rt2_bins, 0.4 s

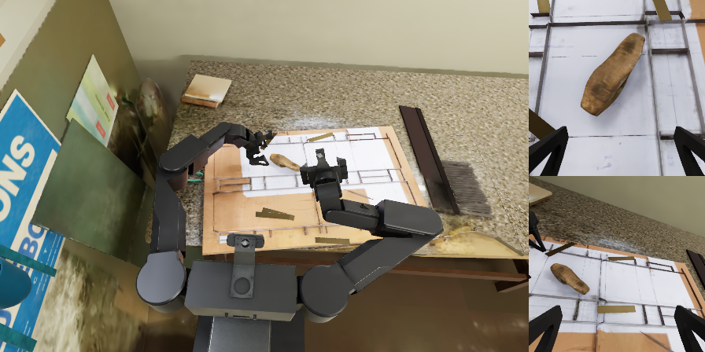R 423 -225 293, 93 -1 -38, 10 -95 28, 100. L 594 -31 102, 8 -63 -77, -99 -12 -1, 94. Camera -184 -46 1088, 56 1 -83, 5 -100 2

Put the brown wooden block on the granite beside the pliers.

0 128 128 128 128 128 128 2 136 97 123 119 127 131 10
